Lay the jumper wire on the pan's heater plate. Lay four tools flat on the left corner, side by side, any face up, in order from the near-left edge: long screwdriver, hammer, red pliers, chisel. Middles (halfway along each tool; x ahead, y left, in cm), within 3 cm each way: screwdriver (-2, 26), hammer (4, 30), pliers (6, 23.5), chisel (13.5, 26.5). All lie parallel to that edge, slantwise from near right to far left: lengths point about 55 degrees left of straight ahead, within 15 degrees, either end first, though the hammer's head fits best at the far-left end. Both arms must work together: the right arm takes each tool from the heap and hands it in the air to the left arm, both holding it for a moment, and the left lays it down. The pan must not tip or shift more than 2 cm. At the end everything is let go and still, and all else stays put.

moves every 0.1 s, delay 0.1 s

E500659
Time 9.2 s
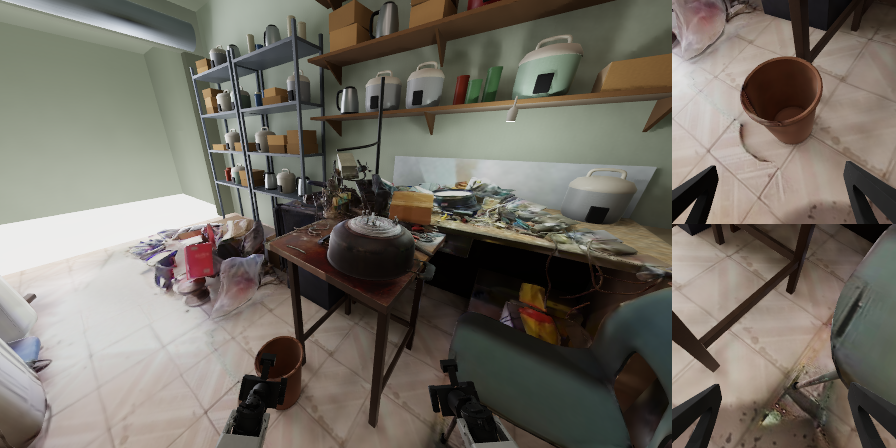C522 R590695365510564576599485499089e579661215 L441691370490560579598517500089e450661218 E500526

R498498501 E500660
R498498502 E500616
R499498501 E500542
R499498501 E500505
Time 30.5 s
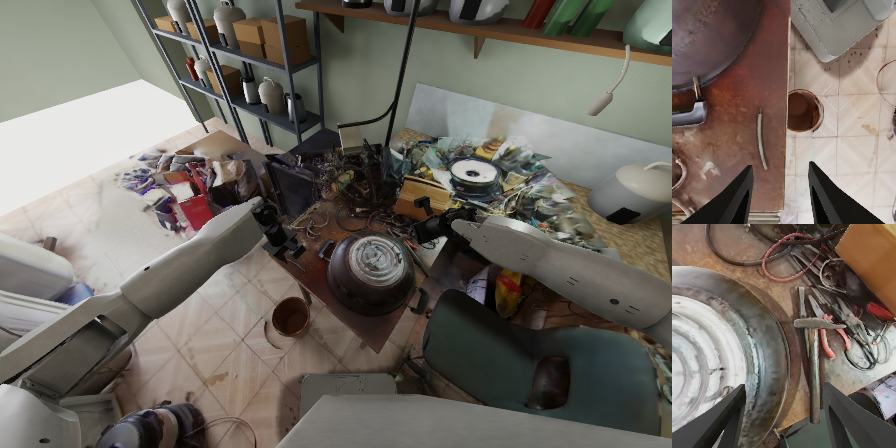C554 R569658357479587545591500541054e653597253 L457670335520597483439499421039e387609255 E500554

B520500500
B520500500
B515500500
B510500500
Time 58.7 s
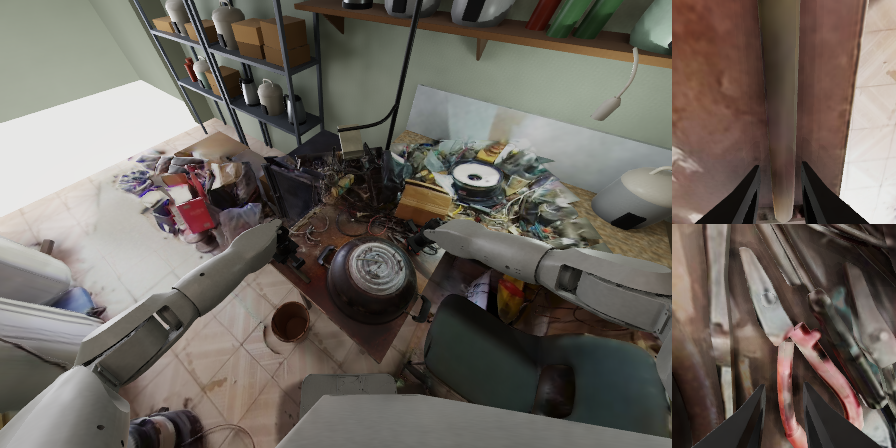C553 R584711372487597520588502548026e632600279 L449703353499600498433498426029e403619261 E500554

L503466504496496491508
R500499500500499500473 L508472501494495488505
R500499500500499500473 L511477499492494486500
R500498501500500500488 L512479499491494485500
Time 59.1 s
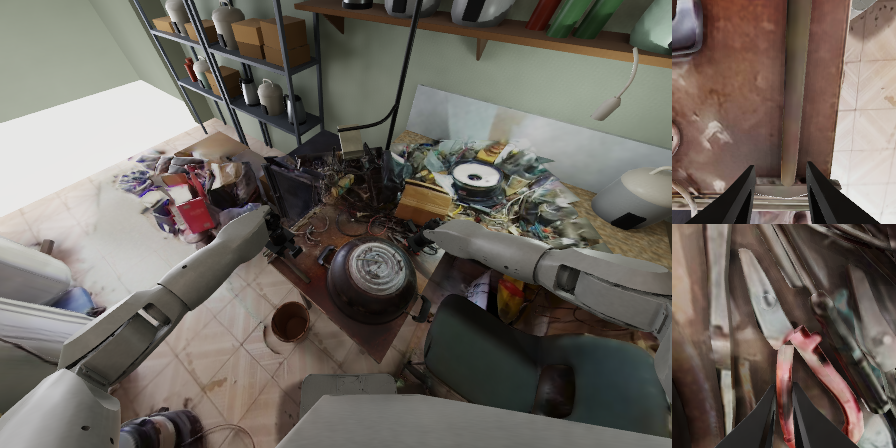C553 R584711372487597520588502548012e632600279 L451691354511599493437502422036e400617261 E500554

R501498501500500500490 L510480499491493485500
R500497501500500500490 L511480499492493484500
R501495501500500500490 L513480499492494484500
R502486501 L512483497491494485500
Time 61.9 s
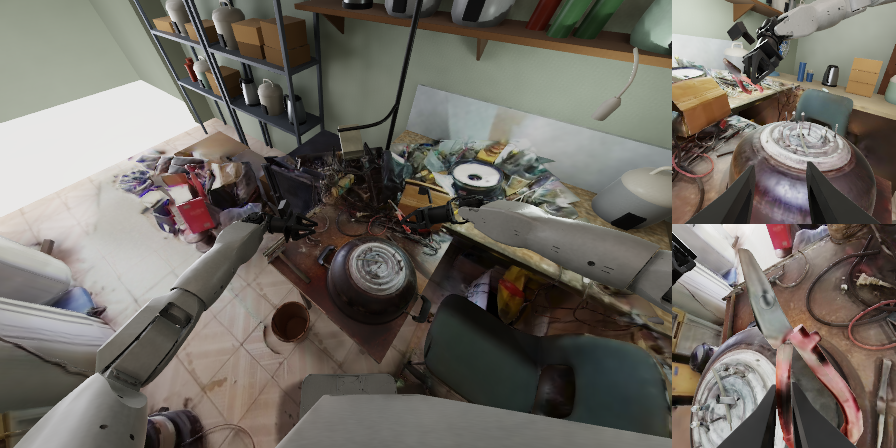C553 R558654366422558523557553563011e653584267 L484650357599495489488487402036e409624261 E500554

R468487493502497514490 L514494503492495487500e511508496
R475485498503498511490 L510494503494496490500e506504497
R473489495502498510490e492514499 L511497502494496491500
R469488493502498513490e490518499 L514494503492495488500
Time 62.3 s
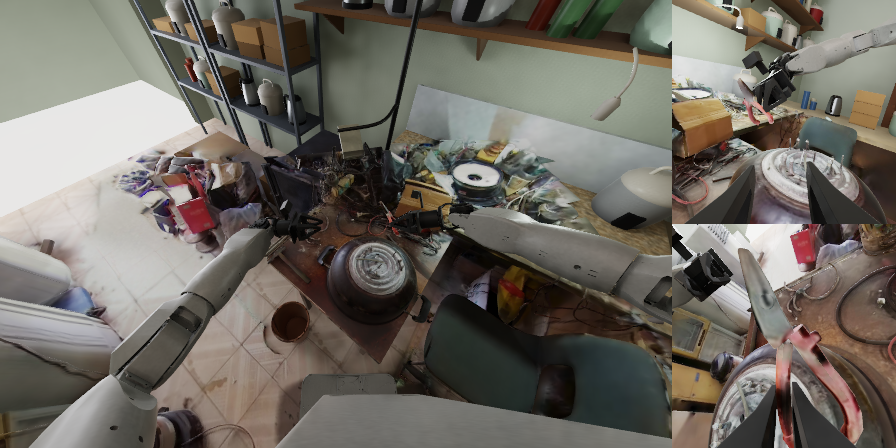C553 R548652364414546521547559566011e651588267 L488647359598480495491481402036e413627260 E500554

R477490494502498511490 L512497501493496491500
R473496488500497510490 L514498499493497490500
R469491490502497513490 L515493502492495486500
R477488496502499511490 L511496502494496490500
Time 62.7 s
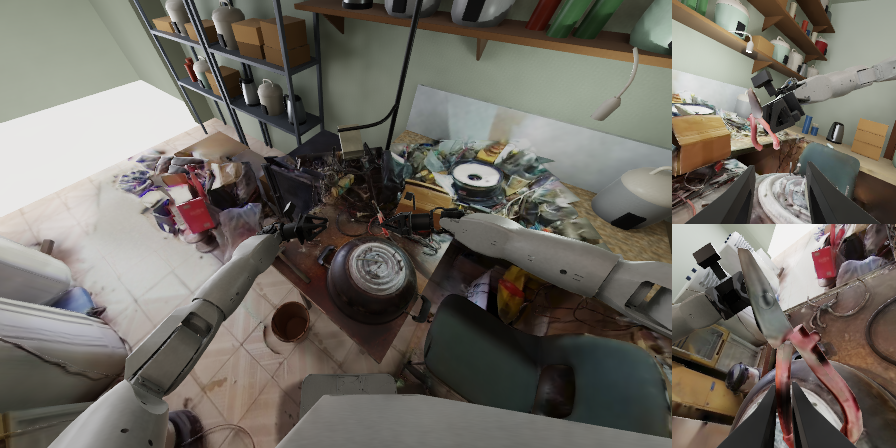C553 R540650362408535520538563568011e648593267 L493645359595467502493474404036e417631258 E500554

R475489496501498511490 L517497499495498494500
R474488495502498512490 L518493501495498494500
R478487498502499510490 L516492501496498493500
R480489496501498509490 L515493502498499496500
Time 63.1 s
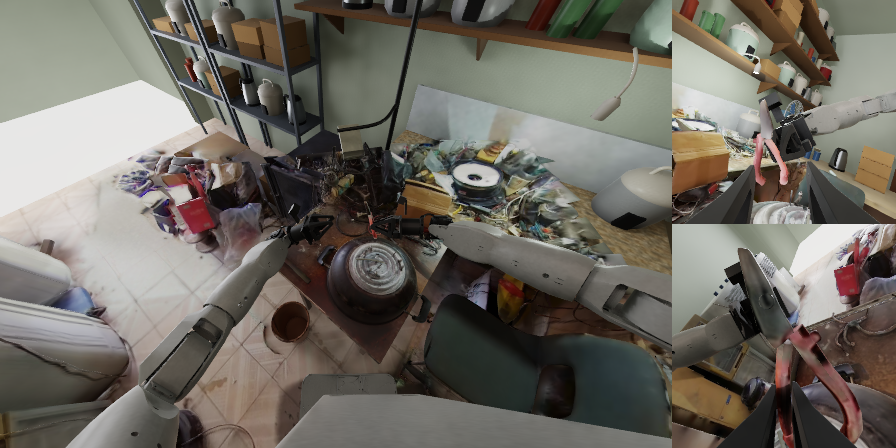C553 R529648359403519518526566570011e643599268 L498642361589455510495468405036e423635255 E500554

R483489496502498509490 L516493501
R485490499502499508490e491511499 L514491501499500499500
R488491499501500506490e492510498 L511493501
R490493497500499505490 L510494501
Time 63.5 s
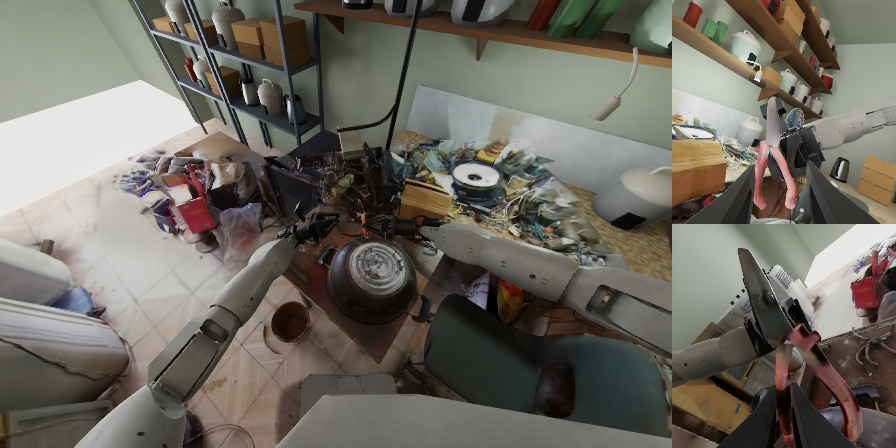C553 R523645358402509516518567572011e640603269 L503640362587453512495467406036e426636255 E500554

R494495498500499503490 L507496501
R494492500501500503490 L506496501
R494491500501500504490 L507496501
R493490501501500505490 L508494501
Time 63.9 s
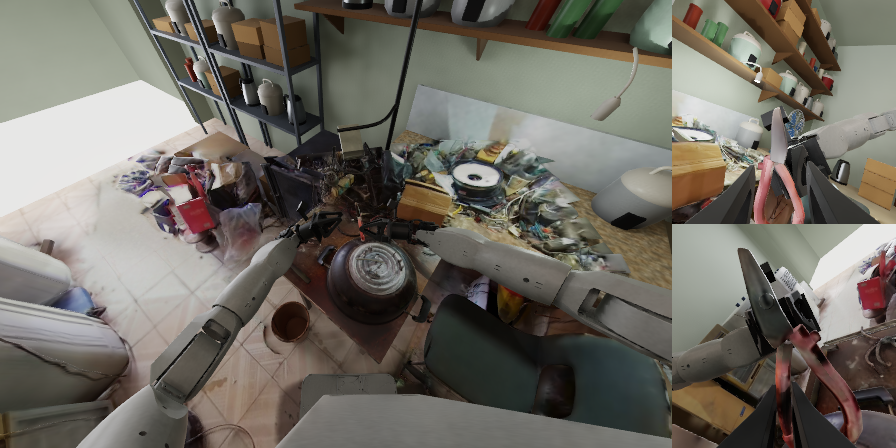C553 R520647355401506515515568571011e638605268 L505639362587452512495466406036e427636255 E500554

R493490501501499505490 L509494501
R495491501501500503490 L506496501
R498492501 L503498500
R501492502 L501498500
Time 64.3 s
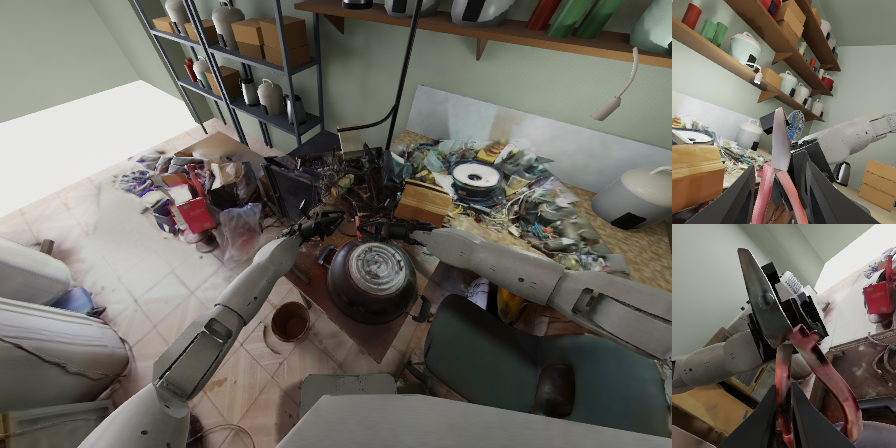C553 R518646355401503515513568572011e637607269 L507637362587452512495467406036e427636256 E500554

R501491502
R501491502
R500492502
R500494501
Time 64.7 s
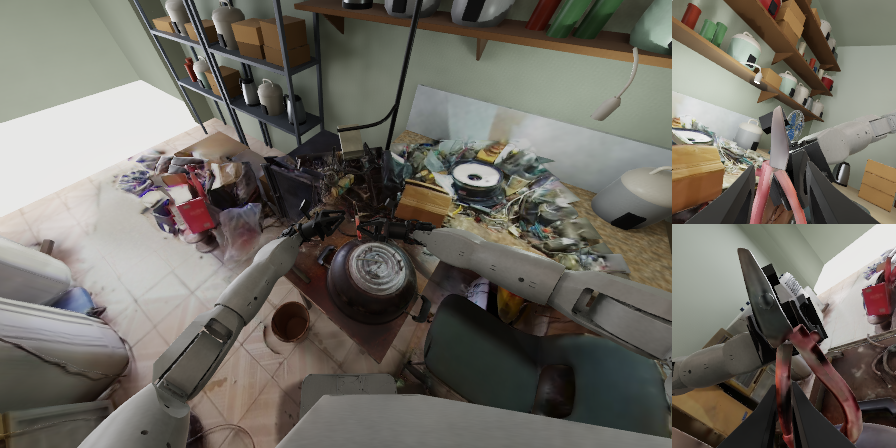C553 R518645356401502515513568572011e637607269 L508637362587452512495466406036e427636256 E500554

R500495500
R500496500
R500497500
hold
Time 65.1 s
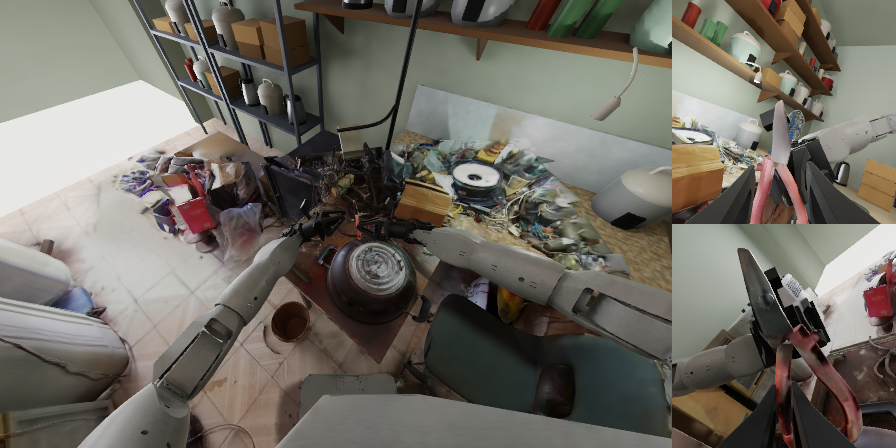C553 R518645356401502515512568572011e637606269 L508637362587452512495466406036e427636256 E500554

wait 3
L504495501499500499500
L509492502
L516486503499500500500
L522481505
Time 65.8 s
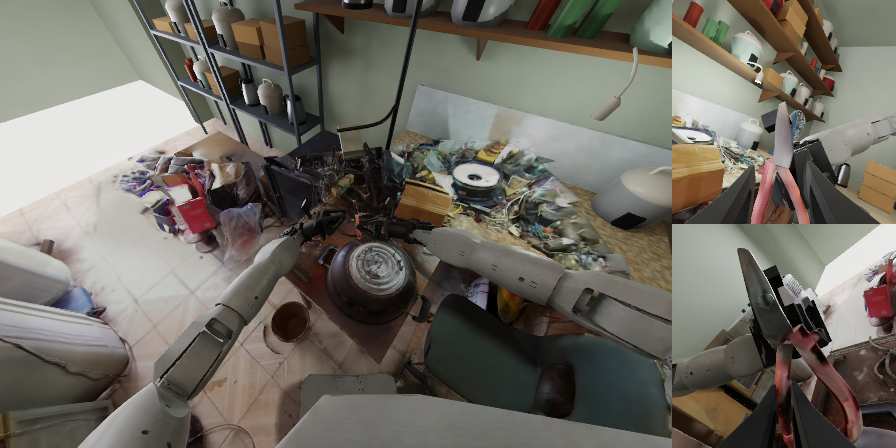C553 R518644356401501515512568572011e637606269 L510636363587453513495465407036e428636256 E500554

L520482503500501499500
L516486503
L509493501499500500463
L504496500499500500463
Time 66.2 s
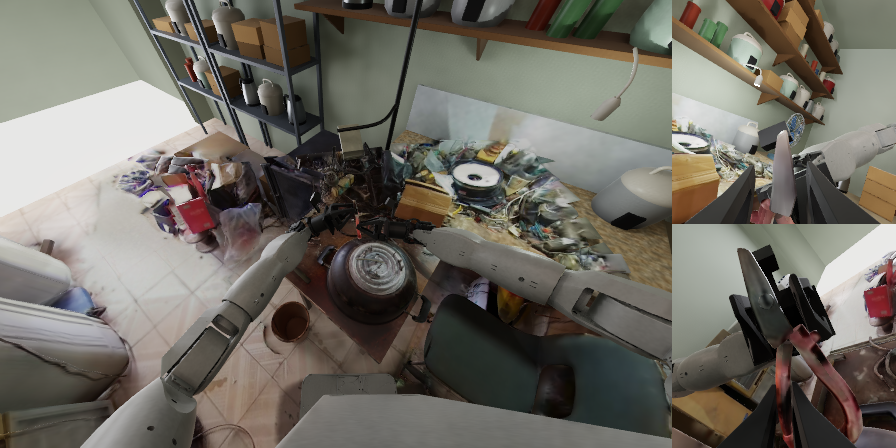C553 R518644356401501515512568572011e637606269 L517631365587452513495464407029e430636258 E500554

L501498499500500500478
L501499500500500500483
L500499500500500500483
L500499500500500500483
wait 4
R500499499500499500517
R500499499500499500517
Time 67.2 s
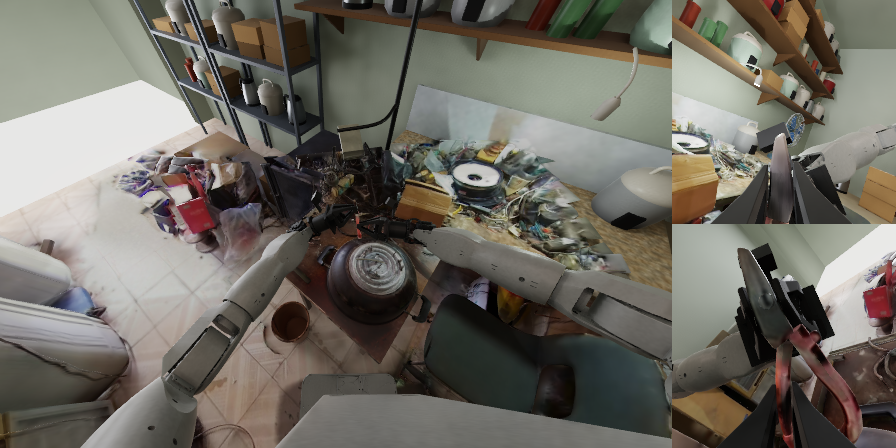C553 R518644356401501515512568572011e637606269 L517630365587453513495464407018e431636258 E500554

R500499500500500500514
R501501502 L499497500
L499496500
L499496500
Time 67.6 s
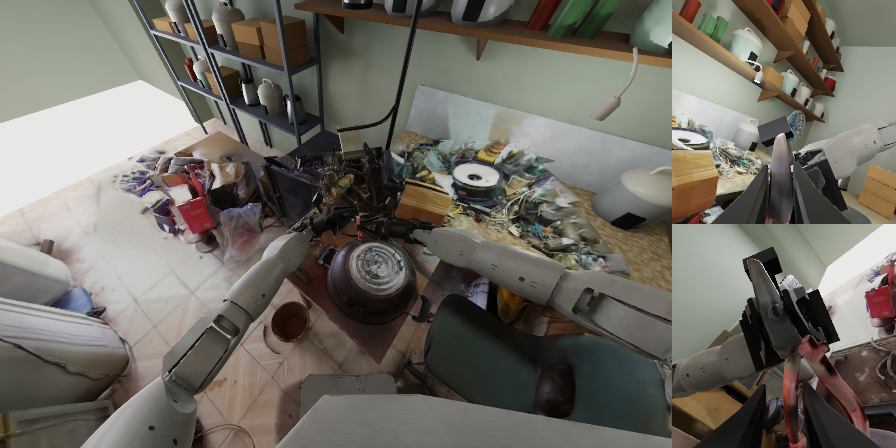C553 R518644356401501515511568572026e637606269 L518632364588454513495463407018e431636258 E500554

L499496500
L499497500
R501499500 L499498500
R509498500 L491501499
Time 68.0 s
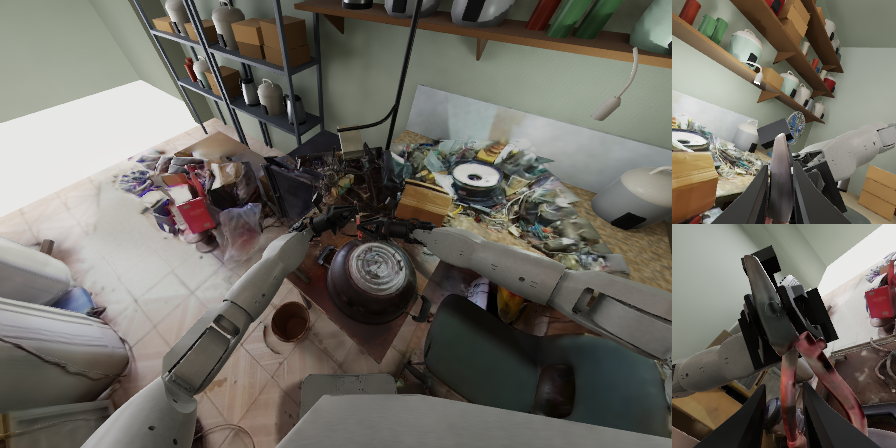C553 R518644356401501515511568572026e637606269 L518631364587453513495463407018e430636258 E500554

R517497501500500499500 L483502499501500501490
R527498503500499495500 L477507497503502505490
R534500506501499492500 L472512497504503509490
R534500511502498489500 L475516495506505513490
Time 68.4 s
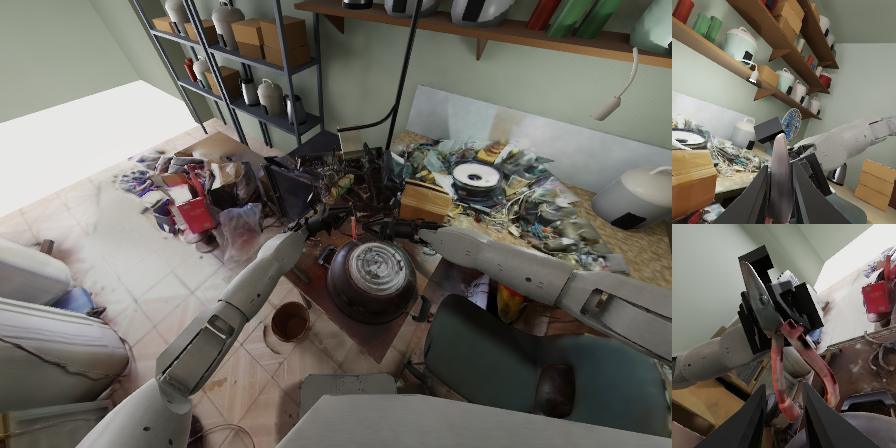C553 R524645356401505514514568572026e639604268 L513633362589455509493466406018e427635258 E500554

R531502513501498487500 L479515494509507515490e482486508
R529503515501498486500e507486502 L482512494510508515490e484485510
R528505513501498486500e506488502 L483511496509507515490
R528507512501498486500 L483511494510507516490
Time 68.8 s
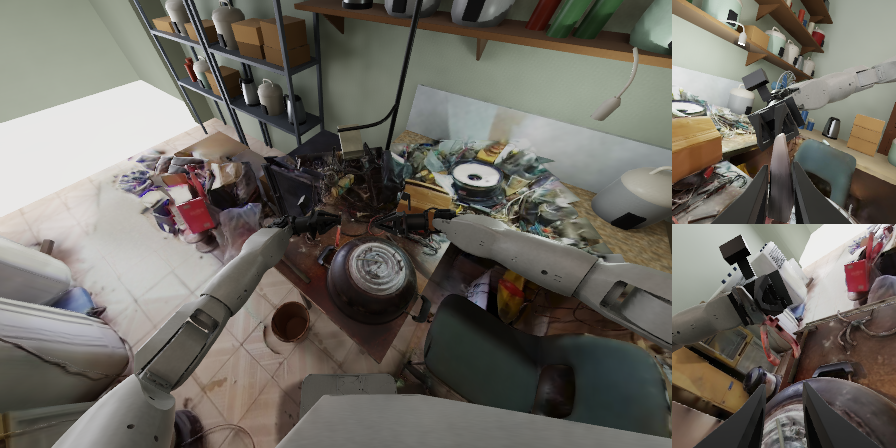C553 R535647360403522511523563574026e643598269 L504640359597474496489475404018e419630260 E500554

R529509511501498486500 L482512493510507516490
R529504514502498486500 L481513493510507515490
R529503514502498486500 L481512494510507515490
R529501515501498486500 L482511494510507516490
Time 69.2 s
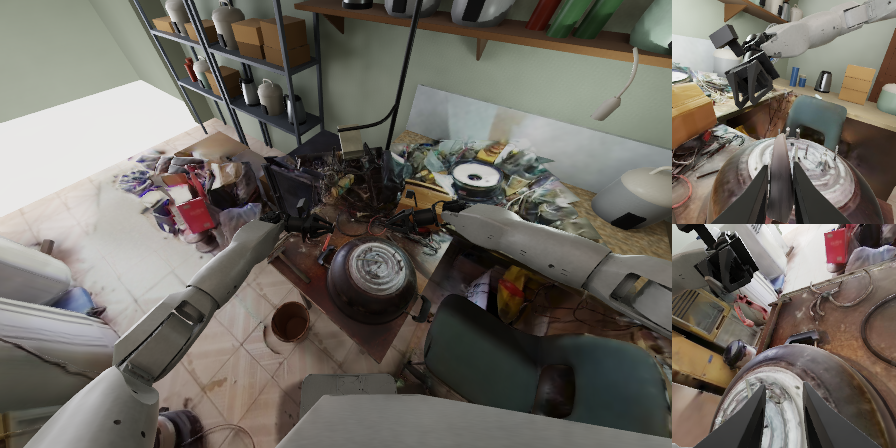C553 R544652363409540508531557576026e645594270 L499647355599495484483483403018e413625263 E500554

R529503514501498486500 L482511494510508516490
R528504513501498486500 L482511494510508515490
R528504513501498486500 L482511495510507515490
R527504513501498486500e498492506 L483512494510508515490
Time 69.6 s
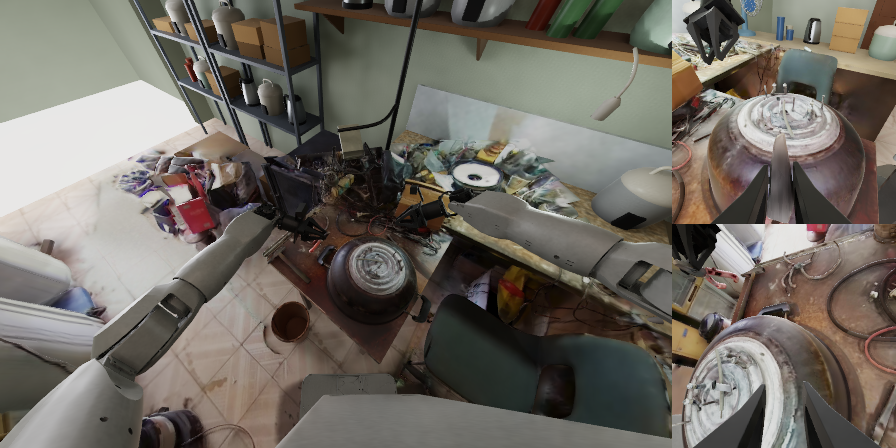C553 R557656369420559506541547578026e646589273 L492654351594522472474492404018e407619265 E500554

R526504514501498487500e497493507 L483514494510508515490e483479507
R521509512501498487500 L487517496510507515490e486481507
R518514510501497486500 L488519497511507516490
R511514510501497487500 L491522499511507515490
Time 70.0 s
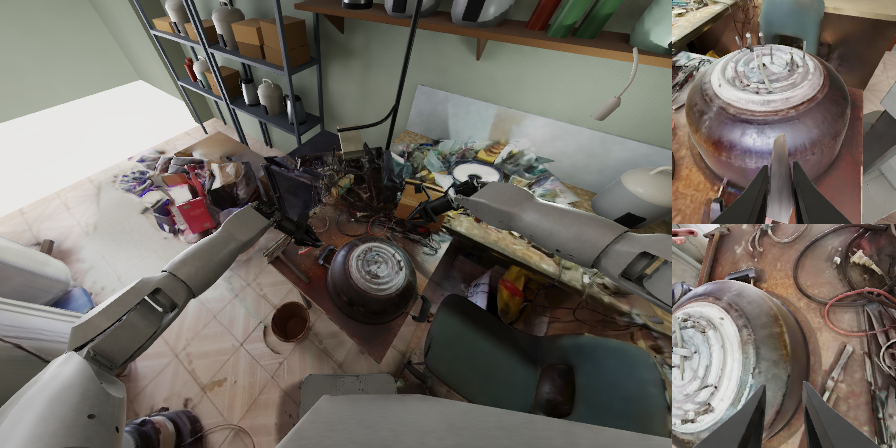C553 R569661373434575505547537580026e645586276 L485663347582546466463497407018e401613267 E500554

R508514511501497487500 L495524497510508515490
R508516510501497486500 L497526497510508515490
R508518510501498486500 L497527496510508515490
R508517511501498486500 L497526497510508514490
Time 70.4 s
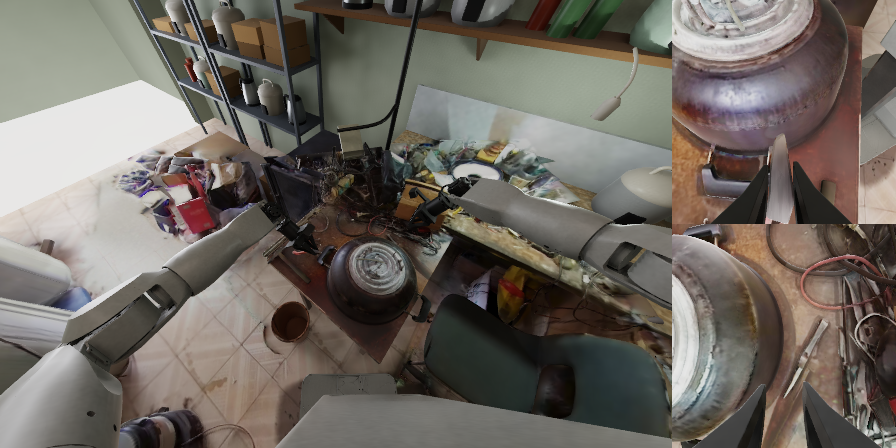C553 R573668376448585503550527582026e642585280 L482673345568565466454501411018e401611269 E500554

R508517511501497486500 L497526497510508514490
R508517511501497486500 L498525498510508515490
R508516511501498487500 L498525498510508515490
R508517511501498487500e482508510 L498525498509508514490
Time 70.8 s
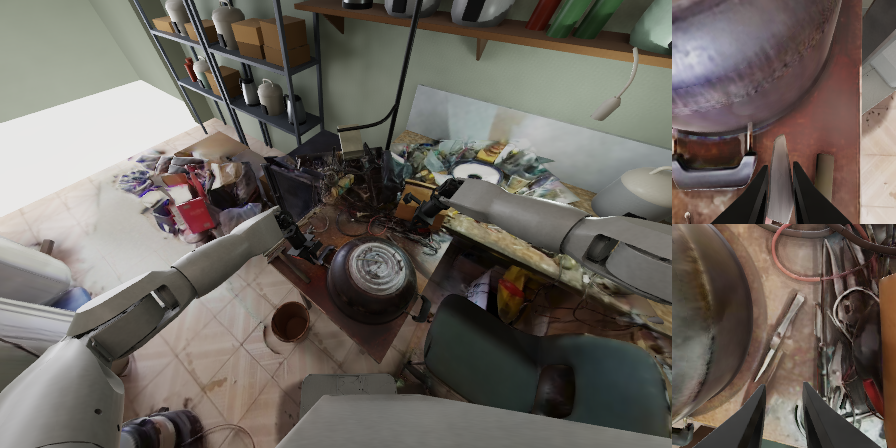C553 R578677379466594503551516584026e636585285 L480686342547582468444501417018e401611270 E500554

R509518511501498486500e481510509 L498526498509507514490
R505523507500498489500 L498526499507506511490
R502527502499498491500 L500524500505504507490
R500520499499499495500 L501514502503502504490
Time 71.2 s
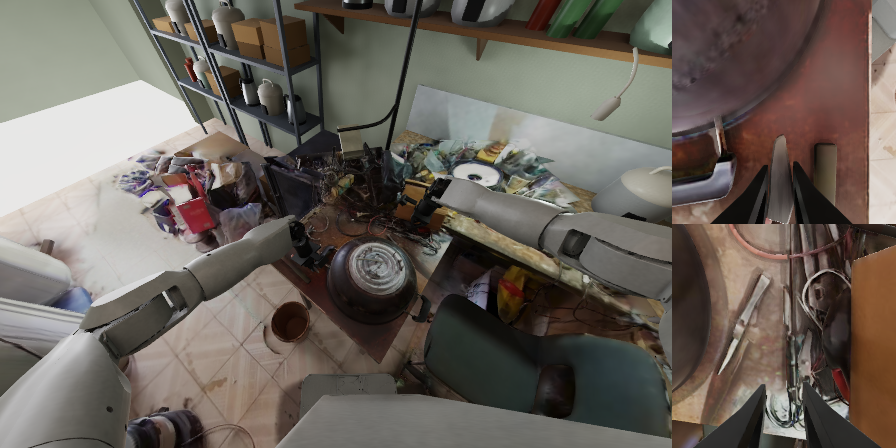C553 R583685385486599505551503586026e629588290 L479699340526593475435498424018e404612271 E500554

R498515500500499498500e490513499 L499511502
R499515501e490515498 L499511501
R501518498 L498513501
R499517494 L498511500
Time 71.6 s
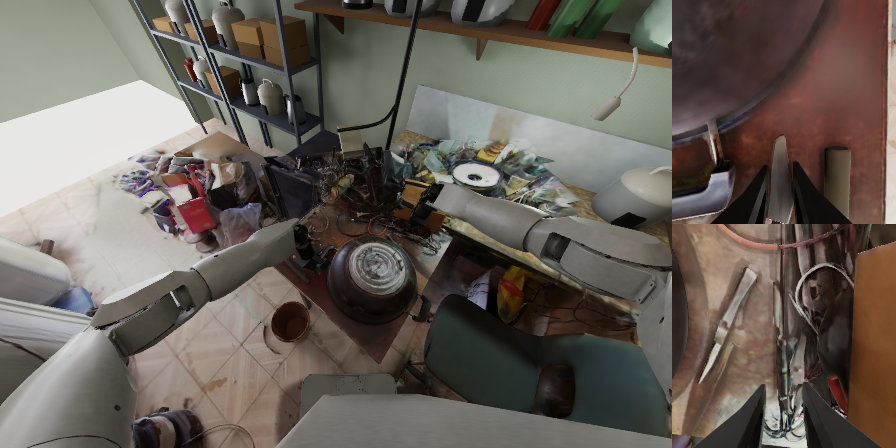C553 R584691387489599506550500587026e624592291 L479703341524594476434498425018e406613272 E500554

R496513496499500499500 L500509499
R497506499 L500506499
R497505500 L500505500
R498506499 L499505500
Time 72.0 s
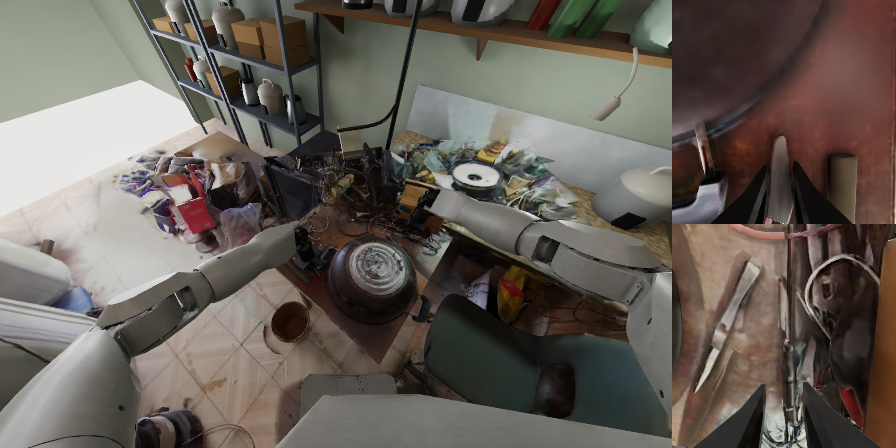C553 R583696385490599505550501587026e622595291 L479706341524594476434497425018e407614272 E500554

R499508499 L499506500
R498509498 L499506500
R498505499e495507498 L499504500
R498502498e497505497 L499503500
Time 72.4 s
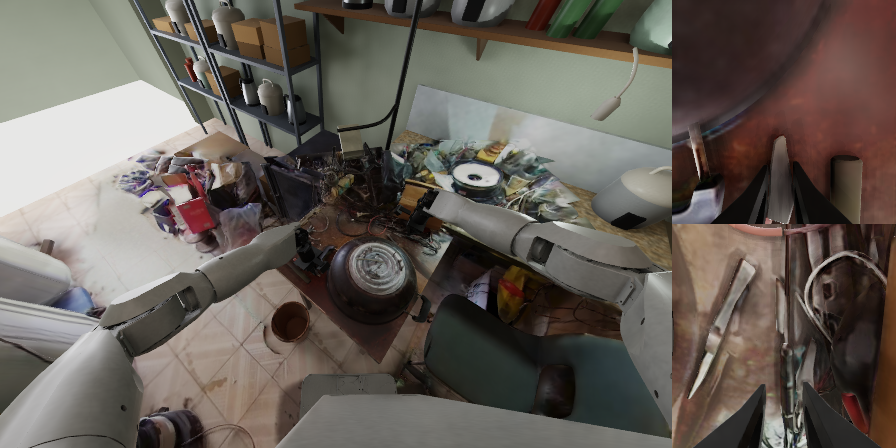C553 R583698386490599505550501586026e621596291 L479708341524594476434498425018e408615272 E500554

R498502496 L499502501
R499501497
R499500498
R499500498
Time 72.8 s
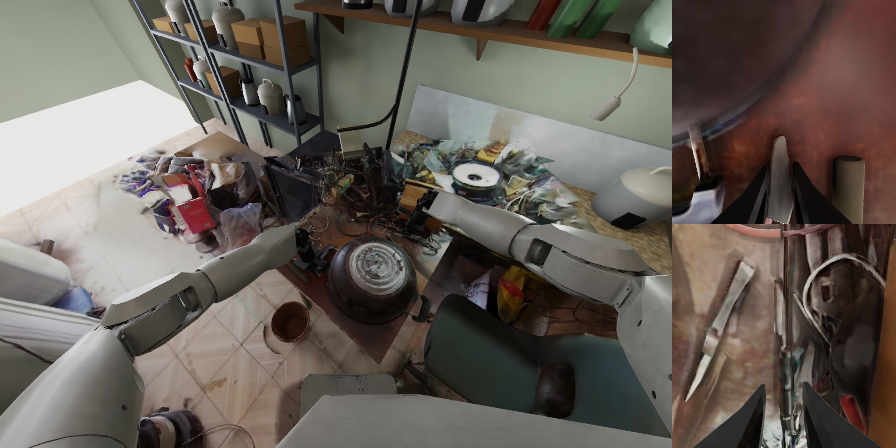C553 R583698386491599506550500587026e620598290 L479708341524594476434498425018e408615272 E500554

R499500498
hold
hold
hold
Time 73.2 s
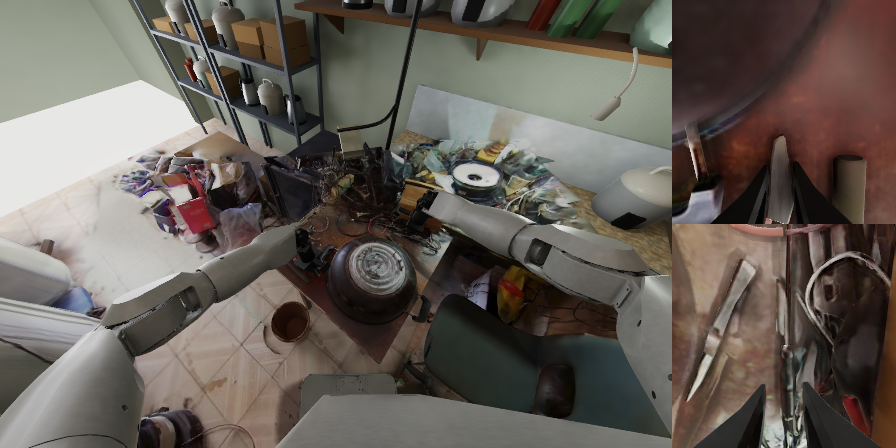C553 R583699386491599505550500587026e620598290 L479709341523594477434498425018e409615272 E500554

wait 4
R500501500500500500495
R499504501500500500495
R497510502 L499499500501500500514
R495515502501498500500 L500500499501500500512
R494518502 L500500499500500500510
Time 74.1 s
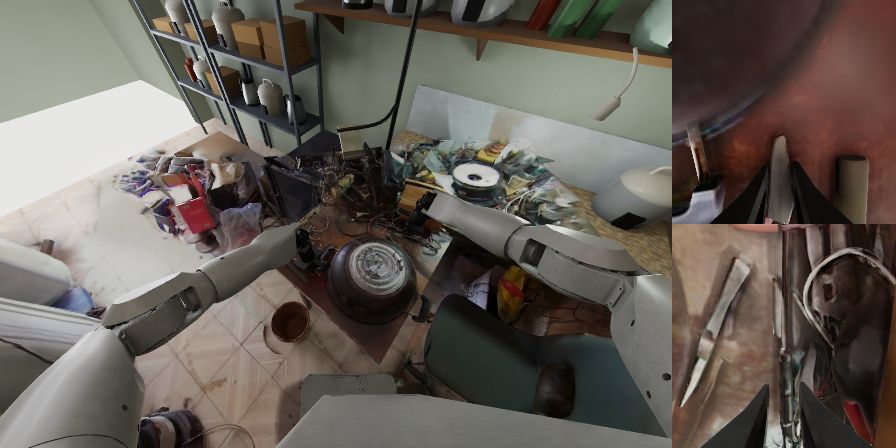C553 R583702386491599505550500586021e617599291 L479709342523595477434498425023e409615272 E500554

R495518501
R497515501 L499493499
R498512501 L498487499
R499508502 L499475500
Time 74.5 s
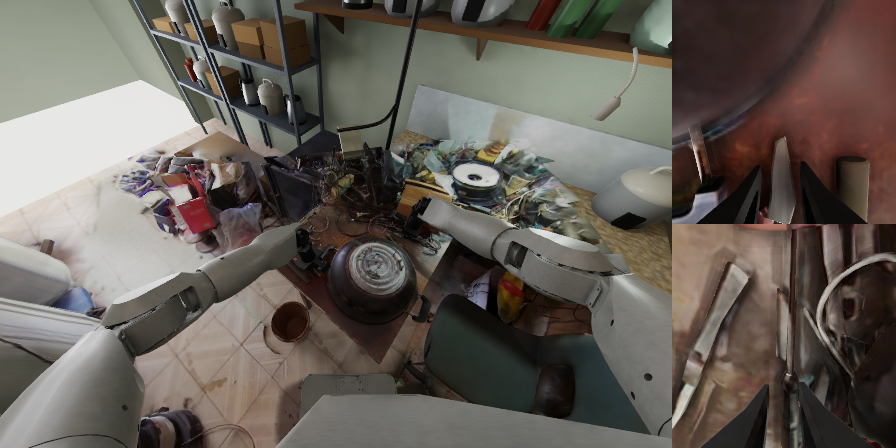C553 R581709386490599505549501587021e612603292 L480708341524594477433498425028e408615272 E500554

R499505502 L495466502501500499500
R500502501500500500479 L493463507504501497506
R500500501500499500479 L492465510507502495506
R501499502501499500486 L492472507508503493500
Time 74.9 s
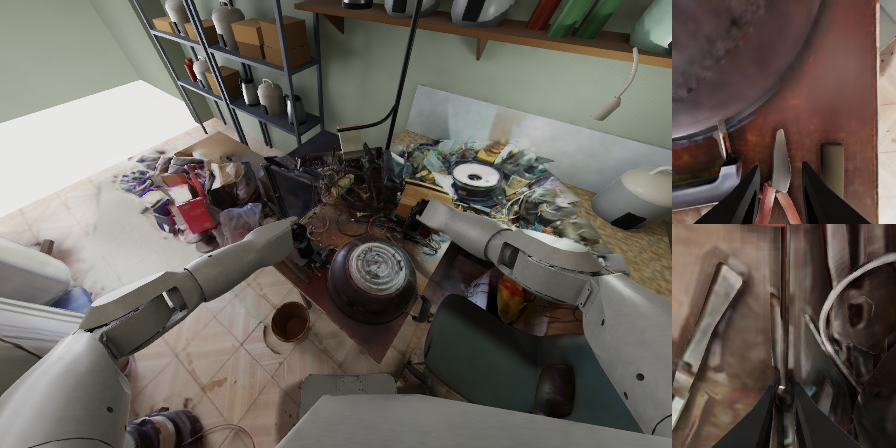C553 R581711386490599505550501587014e609604292 L479697341526594479432503426031e403611270 E500554

R501499502501499500486 L491478505509504492500
R501499502501499500487 L490480505509504492500
R501499502 L490481504508503492500
R500498501500500499490 L491482503508503492500
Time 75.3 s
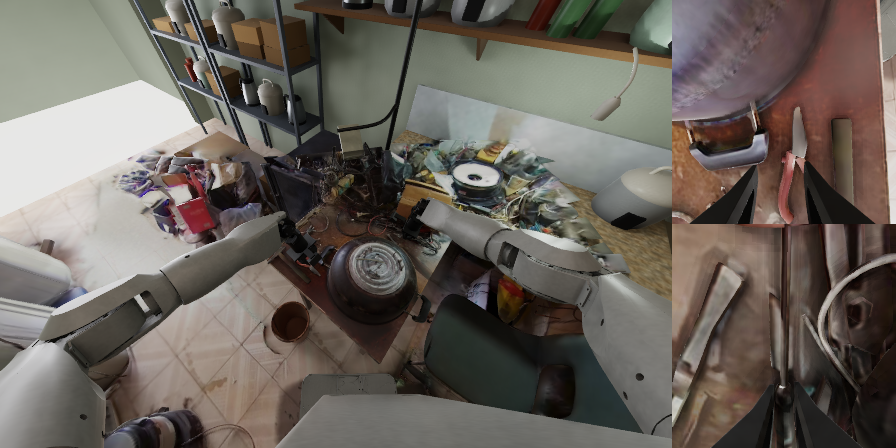C553 R581711387489599505549501587014e609604292 L477687345537592490430521432033e395607267 E500554

R500497501 L492482503509504492500
R503492499498500496490 L492481503509504493500
R506488497496500493490 L491481503508504493500
R516486493496500493490 L491481504508504492500
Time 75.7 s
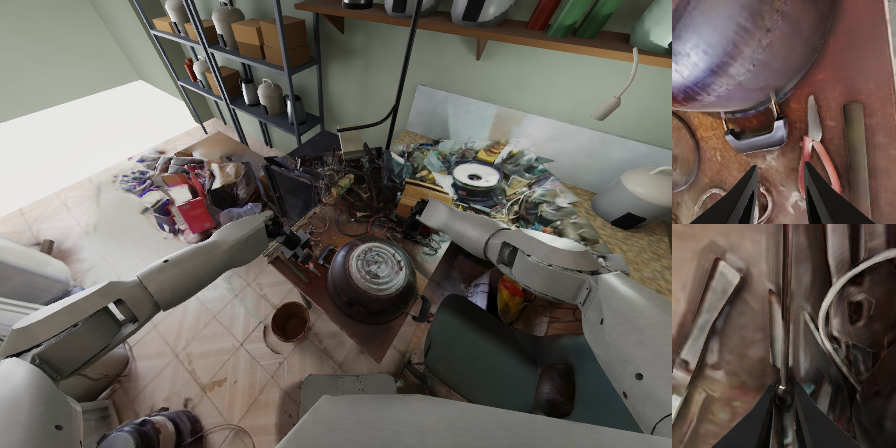C553 R582711386493600503549501587014e610603292 L475680347548588499430538440033e388604262 E500554

R524486490498500495490e522493492 L491481504509504492500
R529484486e533493485 L491482504509504492500
R537482485 L491482503508504492500
R528473486499502500490 L492482503508504492500
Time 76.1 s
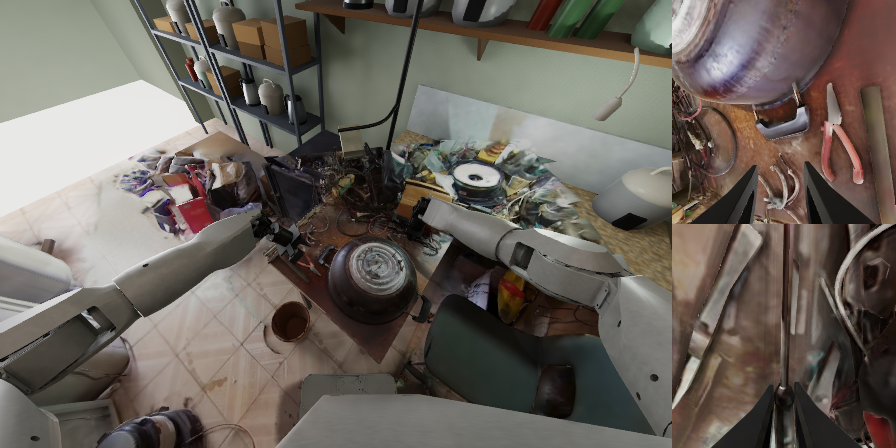C553 R587706382498600500547500588014e616601290 L473672350559581507432554450033e383600258 E500554

R515464491499502501490 L492481504509504492500
R499459495498502506490 L492483503508504493500
R489454500498503509490 L493484502507503493500
R492464504499503507490 L496489501505502496500
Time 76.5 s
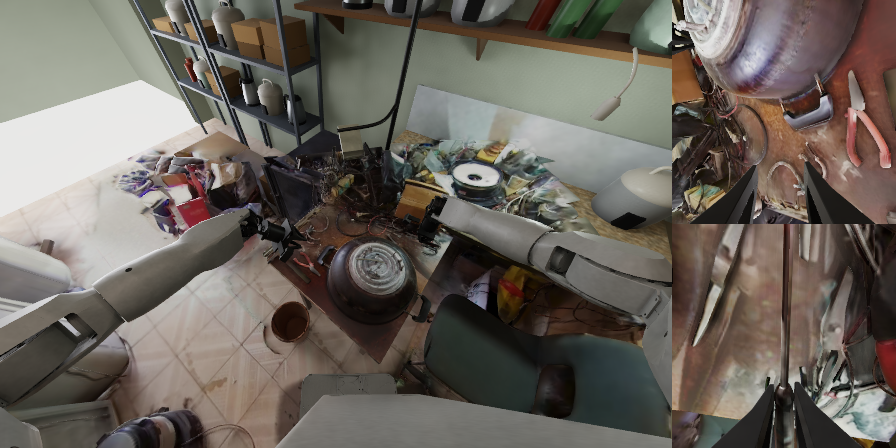C553 R592697375495600496550506587014e628596285 L471665352568572513437567462033e380598254 E500554

R490468500498503510490 L499492500505503496500
R485467495496505515490 L503490502507504493500
R493475495496504511490 L502492501505502495500
R494474497497504510490 L504496500505502496500
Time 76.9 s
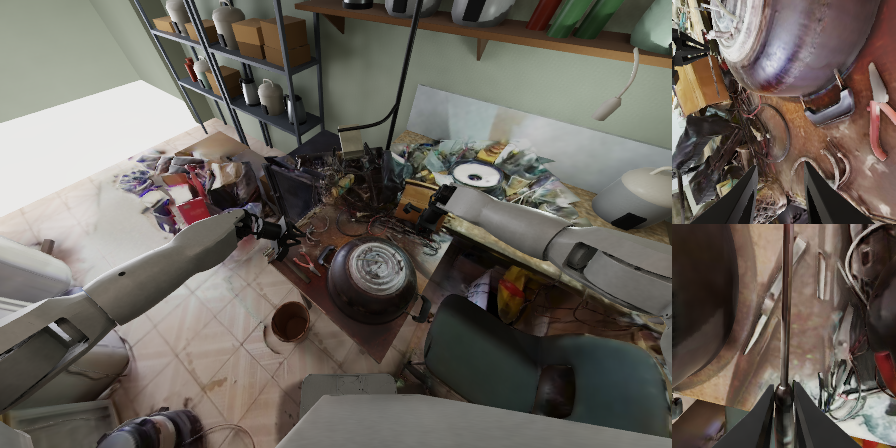C553 R585685375479598493552517584014e633593284 L471660353575564517441576471033e379598252 E500554

R487469494495504514490 L509495501507503493500
R489474495496503512490 L507496500504502495500
R493475497497504511490 L508498500504502495500
R487468495496505515490 L512495501507504493500e502498503
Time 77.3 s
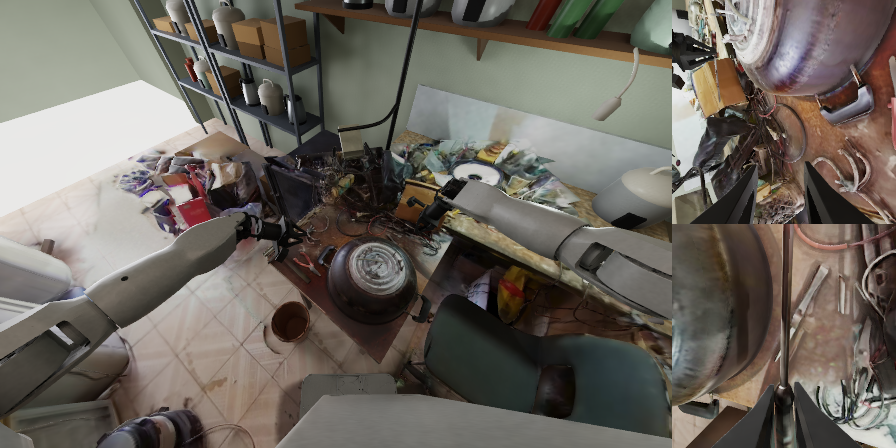C553 R581677372464593489552529580014e636591282 L473659354580557519446582479033e379599251 E500554

R489473496496504511490 L509497500505503495500e500495504
R491476495496503510490 L507496502505502496500
R485469494495504515490 L509489506508502493500
R488476494496503512490 L507492505506502495500
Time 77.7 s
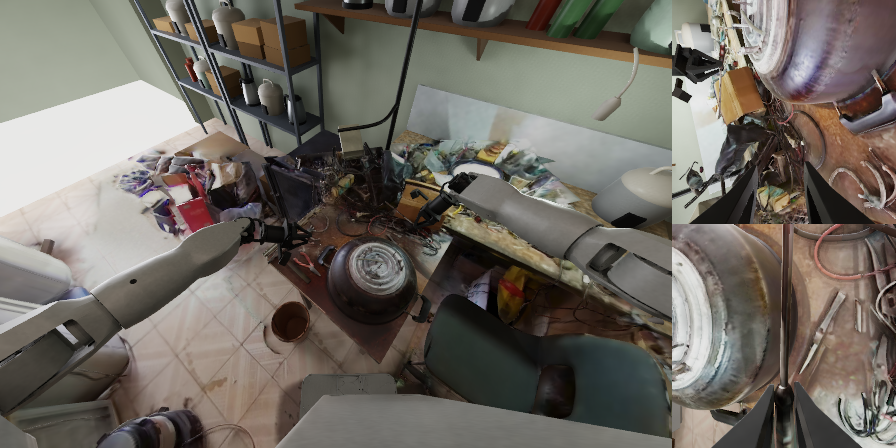C553 R575667371448585487550542576014e638591281 L477657353585548520453588489033e380600252 E500554

R487480496495503510490e504494499 L509498501505502496500
R477478496493504514490e500496501 L512497500507503494500e504499506
R482481498495503511490 L509498500504502495500e501496506
R480485501496503510490 L507497502504502496500
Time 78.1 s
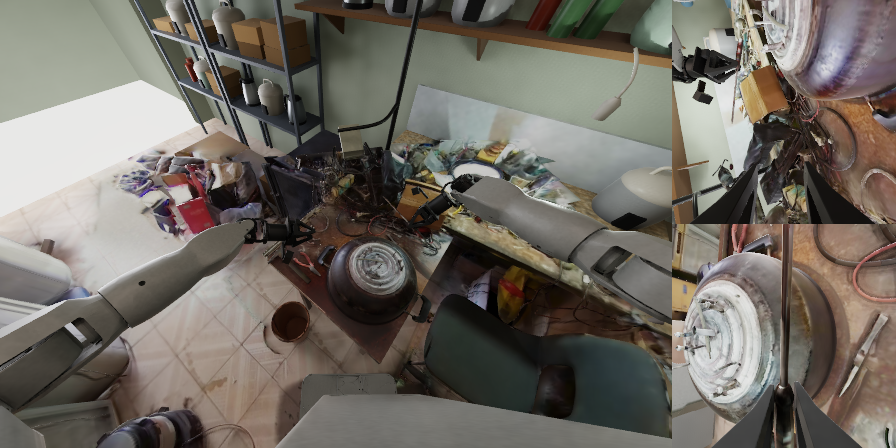C553 R569661368434573483545556569014e639591279 L481656353590539520460592498033e381601253 E500554

R468484502494503513490 L508488508508502494500
R468487500494502512490 L508490507507502495500
R467492497493501511490 L510495503505502495500
R465492497492502513490e486506508 L511494503506503494500e505498509
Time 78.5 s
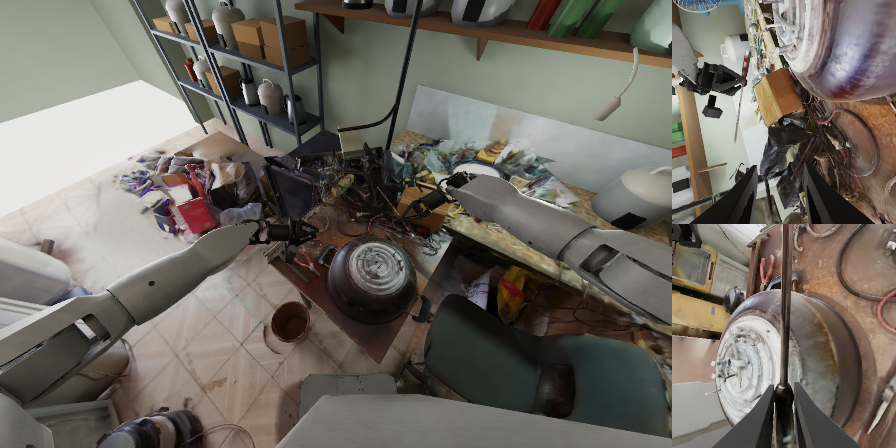C553 R559655370423562482539566565014e636593281 L484653355593531520467594508033e382602254 E500554

R471491500494502512490e488502508 L509495502506502495500e504496509
R470488502495501512490 L508495504506502496500
R466484504494502513490 L509488508508502493500
R469484503494502512490 L509492506506502495500
